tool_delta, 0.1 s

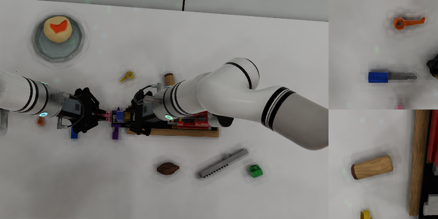R -68 873 169, -51 86 2, -4 0 -100, 22. L -133 869 171, 50 86 -1, 3 -1 100, 6. Camera 910, 0 98 21, 100 0 0

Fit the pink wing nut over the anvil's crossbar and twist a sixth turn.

R500500500500500500490 L495500501502500501494
